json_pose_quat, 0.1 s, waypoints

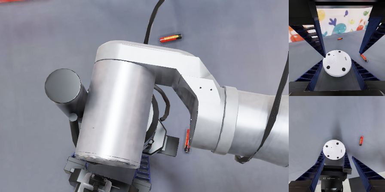R 357 -22 82, -1 1 -100, -48 -88 0, 91. L 367 -9 41, 80 -55 -24, -56 -83 1, 88. Camera 309 -40 754, 17 -4 -98, -28 -96 -1
{"right": {"position": [0.357, -0.022, 0.082], "rotation": [0.002, -0.969, 0.247, 0.004], "gripper": 0.091}, "left": {"position": [0.367, -0.009, 0.041], "rotation": [0.184, 0.754, -0.229, 0.587], "gripper": 0.088}}

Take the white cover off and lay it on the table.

{"right": {"position": [0.359, -0.024, 0.083], "rotation": [0.001, -0.969, 0.246, 0.001], "gripper": 0.092}, "left": {"position": [0.366, -0.009, 0.041], "rotation": [0.191, 0.757, -0.226, 0.583], "gripper": 0.075}}
